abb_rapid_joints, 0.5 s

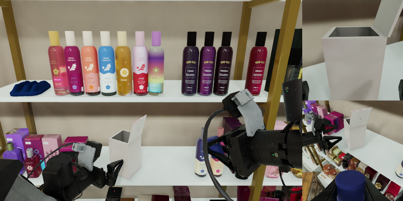R joints 4 50 73 -50 -33 -15, 239 -140 280, 71 59 -38, 64 -77 -1, 25. L joints -7 97 37 61 23 0, 445 129 107, 87 -50 1, -50 -87 0, 97. Camera -124 -7 498, 95 -1 -32, -1 -100 0
T_ROB_R: MoveAbsJ [4.3,50.0,72.9,-49.7,-32.6,-14.9], vmax, fine, tool0;
T_ROB_R: g_MoveTo 24.9;
T_ROB_L: MoveAbsJ [-7.2,97.4,36.9,61.0,22.7,-0.4], vmax, fine, tool0;
T_ROB_L: g_MoveTo 97.2;

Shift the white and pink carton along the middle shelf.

T_ROB_R: g_MoveTo 0.0;
T_ROB_L: MoveAbsJ [-8.9,100.4,39.6,59.8,20.6,-0.1], vmax, fine, tool0;
T_ROB_L: g_MoveTo 98.2;
